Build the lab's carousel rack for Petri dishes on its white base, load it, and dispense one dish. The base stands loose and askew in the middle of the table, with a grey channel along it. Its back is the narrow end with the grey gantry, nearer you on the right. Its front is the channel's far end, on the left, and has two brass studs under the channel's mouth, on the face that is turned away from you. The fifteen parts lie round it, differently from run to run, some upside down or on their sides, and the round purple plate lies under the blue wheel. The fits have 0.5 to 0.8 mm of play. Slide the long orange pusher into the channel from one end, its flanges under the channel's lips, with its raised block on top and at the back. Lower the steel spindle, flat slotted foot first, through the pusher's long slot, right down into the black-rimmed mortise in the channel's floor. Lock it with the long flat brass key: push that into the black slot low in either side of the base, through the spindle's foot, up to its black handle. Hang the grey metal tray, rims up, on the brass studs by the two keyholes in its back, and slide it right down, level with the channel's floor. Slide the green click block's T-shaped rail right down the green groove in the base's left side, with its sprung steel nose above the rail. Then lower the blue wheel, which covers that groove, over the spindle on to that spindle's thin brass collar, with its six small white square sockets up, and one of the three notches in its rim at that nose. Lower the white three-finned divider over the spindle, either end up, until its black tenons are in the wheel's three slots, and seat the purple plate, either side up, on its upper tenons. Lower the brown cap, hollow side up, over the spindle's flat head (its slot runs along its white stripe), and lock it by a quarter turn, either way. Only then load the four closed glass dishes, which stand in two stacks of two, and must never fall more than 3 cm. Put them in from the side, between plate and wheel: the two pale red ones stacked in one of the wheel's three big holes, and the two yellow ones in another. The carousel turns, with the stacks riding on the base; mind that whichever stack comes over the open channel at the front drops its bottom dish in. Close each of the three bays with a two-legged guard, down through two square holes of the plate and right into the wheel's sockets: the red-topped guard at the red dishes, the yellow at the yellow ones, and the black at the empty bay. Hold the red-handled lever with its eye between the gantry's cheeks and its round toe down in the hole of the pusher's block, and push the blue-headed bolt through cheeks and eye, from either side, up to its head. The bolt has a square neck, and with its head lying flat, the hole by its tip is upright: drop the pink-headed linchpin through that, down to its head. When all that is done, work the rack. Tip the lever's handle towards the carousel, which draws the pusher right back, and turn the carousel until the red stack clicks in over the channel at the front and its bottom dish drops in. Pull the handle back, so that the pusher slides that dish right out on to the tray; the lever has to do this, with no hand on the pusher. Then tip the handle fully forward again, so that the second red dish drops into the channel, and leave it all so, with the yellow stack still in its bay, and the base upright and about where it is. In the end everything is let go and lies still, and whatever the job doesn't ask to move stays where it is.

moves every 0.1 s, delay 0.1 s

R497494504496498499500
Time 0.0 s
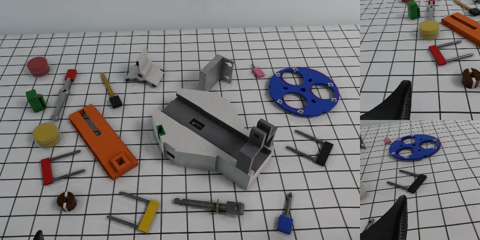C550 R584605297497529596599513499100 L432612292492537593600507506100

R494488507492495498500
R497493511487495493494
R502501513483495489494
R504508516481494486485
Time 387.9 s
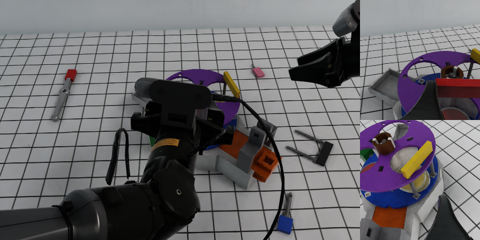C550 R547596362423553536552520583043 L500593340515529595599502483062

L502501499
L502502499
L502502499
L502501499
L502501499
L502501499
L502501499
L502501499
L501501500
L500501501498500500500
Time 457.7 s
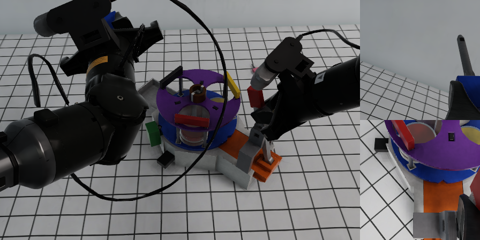C550 R528603340451578538563501578012 L470569359483511598594471520024

R501506499
R501504499
R501502500
R500501500
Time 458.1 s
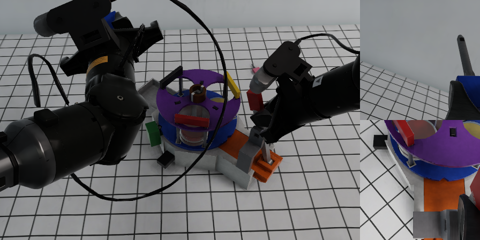C550 R528604340451578538563501578012 L470569359483511598594471520024

hold
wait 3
L510505496499505502490
L520510492498509504490
L529518485496514506490
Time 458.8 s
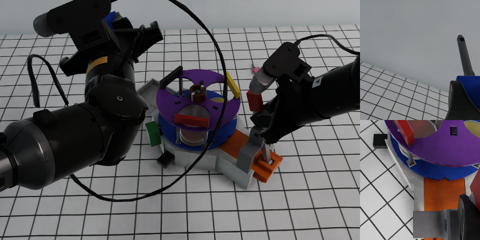C550 R528604340451579538563501578012 L470569359484511598594473518024

L537524480495518506490
L534523480495517506490
L532524478494516506490
L531524476494517506490
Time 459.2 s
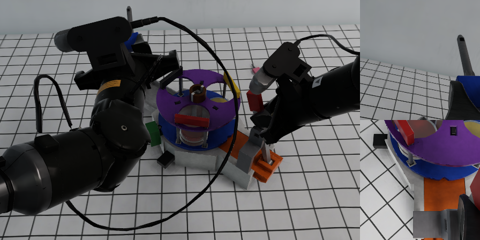C550 R528604340451579538563501578012 L479576353500516599598480503024

L529523477494516506490
L530525476494516506490
L532526474494517506490
L529524475495516506490
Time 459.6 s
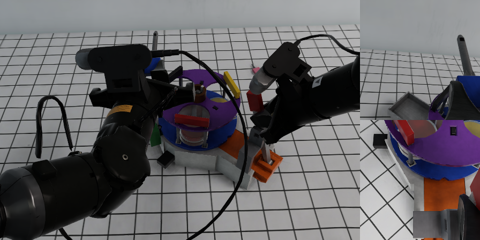C550 R528604340451579538563501578012 L487582347513522597598486490024

L529525474494516506490
L530525473494517506490
L528523474494515506490
L528524472494516506490
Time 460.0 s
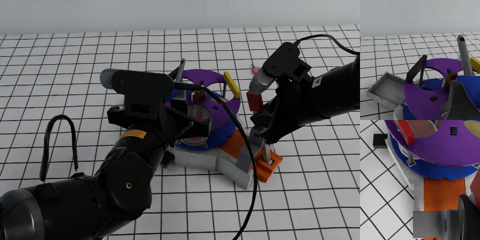C550 R528604340451579538563501578012 L496590338529529591596492472024

L528525470494516506490
L525524472495516506490
L525525470494516506490
L524526469494516506490
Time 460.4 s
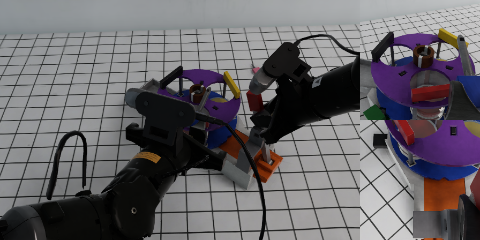C550 R528604340451579538563501578012 L504597330541536584590496457024

L523526470494515506490
L515519479495510505490
L514517483496508504490
L513518484496508505490
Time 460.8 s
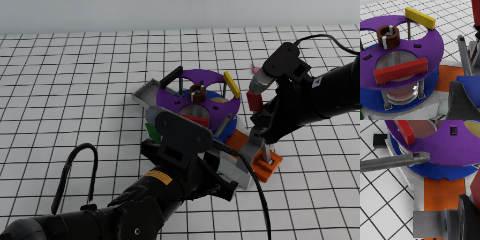C550 R528604340451579538563501578012 L509601324549541577585498447024

L513519484496508505490
L512518485496508505490
L510516487496506504490
L509514492496505503490
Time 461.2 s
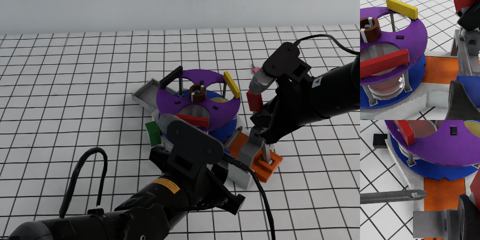C550 R528604340451579538563501578012 L512605320553545572580500441024

L510512496497504502490
L510510498497503502490
L511508501498503501490
L511505502498502501490
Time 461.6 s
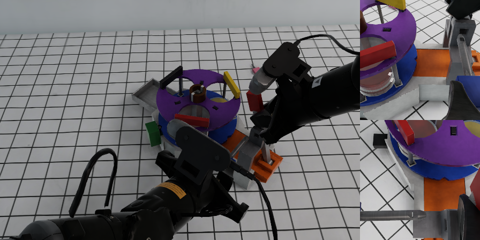C550 R528604340451579538563501578012 L514607319555547569578501438024

L508504502
L505503501
L503503500
L502504500
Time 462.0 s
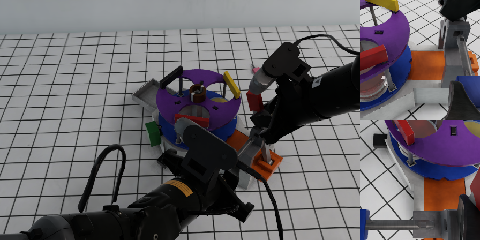C550 R528604340451579538563501578012 L516608320556548568577501436024

L502504501
L501503501
hold
hold
hold
